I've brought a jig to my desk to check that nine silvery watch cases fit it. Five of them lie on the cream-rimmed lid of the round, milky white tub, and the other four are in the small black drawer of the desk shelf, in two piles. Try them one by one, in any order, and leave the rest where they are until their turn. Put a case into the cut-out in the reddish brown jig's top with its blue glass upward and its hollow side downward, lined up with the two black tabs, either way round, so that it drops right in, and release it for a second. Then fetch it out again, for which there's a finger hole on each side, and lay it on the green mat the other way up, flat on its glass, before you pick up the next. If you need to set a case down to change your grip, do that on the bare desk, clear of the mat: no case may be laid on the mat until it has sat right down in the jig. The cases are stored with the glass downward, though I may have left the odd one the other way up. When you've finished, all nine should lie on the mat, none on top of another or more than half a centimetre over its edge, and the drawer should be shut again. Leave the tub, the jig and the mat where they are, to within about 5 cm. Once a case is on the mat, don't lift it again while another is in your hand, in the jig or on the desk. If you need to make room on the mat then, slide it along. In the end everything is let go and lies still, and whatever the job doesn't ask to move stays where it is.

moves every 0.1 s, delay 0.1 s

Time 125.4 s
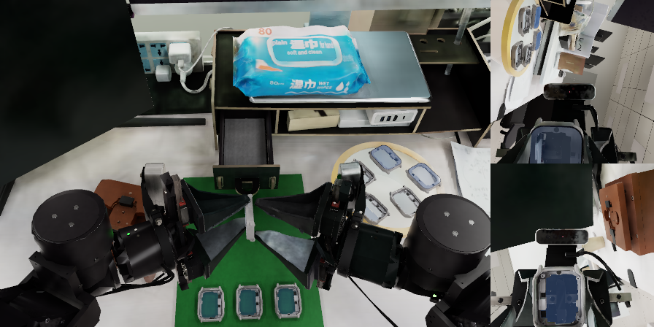C554 R503603314408510539501597477048 L501604316590511542501403524037

L501497501
L500498501
hold
hold
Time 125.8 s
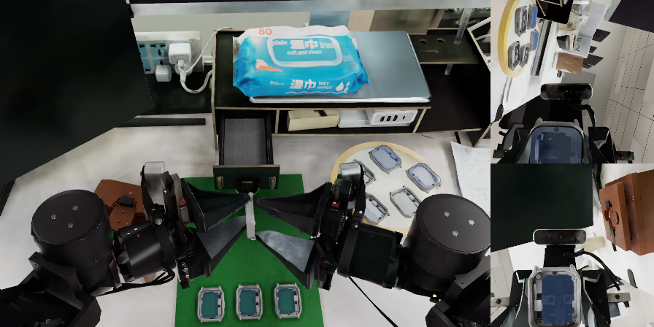C554 R503603314408510539501597477048 L501603316590510542500403523037

hold
hold
L503500500
L506500500
L506499500
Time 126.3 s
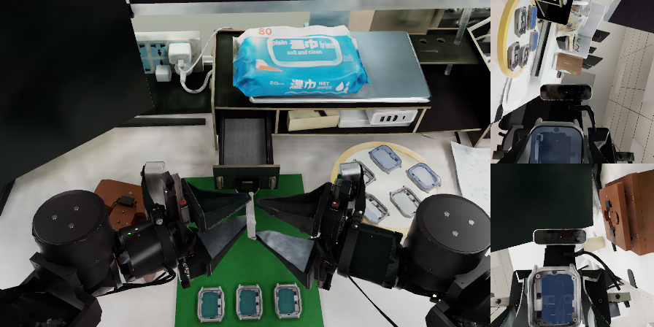C554 R503603314408510539501597477048 L502604316590510542500403523037

L503498500
L501498500
R500500500500500500481
R500501500500500500481
